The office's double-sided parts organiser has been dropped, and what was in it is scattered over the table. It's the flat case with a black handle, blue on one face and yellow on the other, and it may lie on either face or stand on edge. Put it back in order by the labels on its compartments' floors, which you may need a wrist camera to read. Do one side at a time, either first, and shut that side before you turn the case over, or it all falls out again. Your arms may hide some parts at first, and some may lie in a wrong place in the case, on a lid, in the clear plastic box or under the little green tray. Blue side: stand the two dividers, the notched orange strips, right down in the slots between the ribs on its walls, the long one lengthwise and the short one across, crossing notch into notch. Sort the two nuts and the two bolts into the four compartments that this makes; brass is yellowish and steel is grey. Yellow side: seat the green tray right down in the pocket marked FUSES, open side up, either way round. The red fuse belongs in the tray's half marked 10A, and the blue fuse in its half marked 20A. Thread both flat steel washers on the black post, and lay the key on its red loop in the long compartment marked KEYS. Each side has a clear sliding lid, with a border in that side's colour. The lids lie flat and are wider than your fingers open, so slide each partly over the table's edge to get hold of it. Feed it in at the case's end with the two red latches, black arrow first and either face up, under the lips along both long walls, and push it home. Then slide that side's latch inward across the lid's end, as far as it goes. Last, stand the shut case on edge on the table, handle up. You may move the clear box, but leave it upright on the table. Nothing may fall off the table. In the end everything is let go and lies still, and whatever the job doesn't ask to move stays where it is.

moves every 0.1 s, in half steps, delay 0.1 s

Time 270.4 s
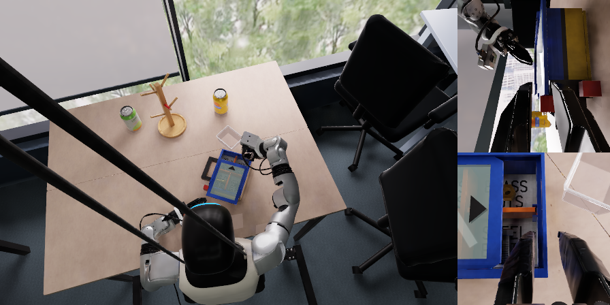C562 R510743370439576523534499594020e541710314 L475744326586501552500600498016e433743262

R522484468503520510500 L575534477
R524494467505524511500 L548548484
R522488468507524511500 L523532491499500508500
R528486465509530511500 L504514497
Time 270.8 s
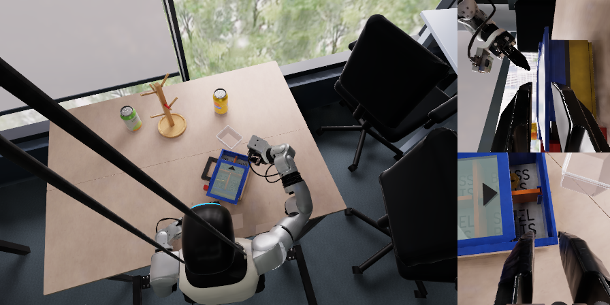C562 R515741365440574531545499589020e550712307 L485746323585499552501600499016e441745258

R537486460510536513500 L502508498
R543484457512540514500 L502506498
R543478459514540514500 L502504498
R565478443518556514500 L500504498
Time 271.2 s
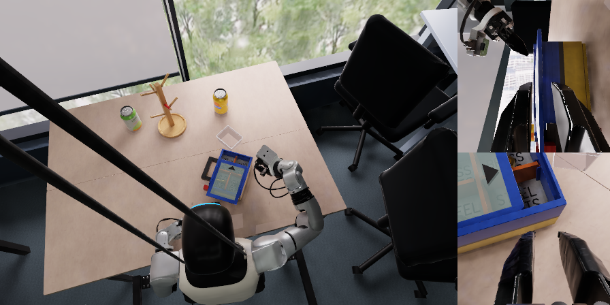C562 R522742357444569546563499578020e557718295 L486747323586501552500600499016e441745258

R585480426522570517500
R599478411524578517500
R609470414527582513500e471556356
R579476445519554506500e477528407
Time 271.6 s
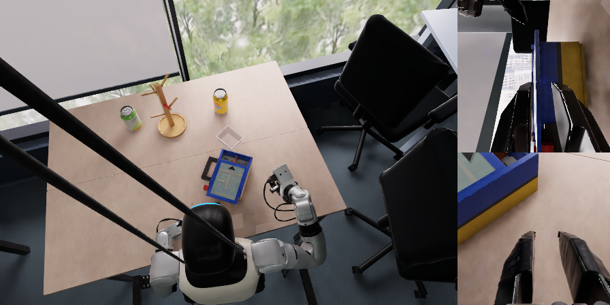C562 R536743343462559571589502546020e558728275 L486748322585502552499600498016e441745258

R539482474510526501500
R513490495504506497500
R505502495
R505508493
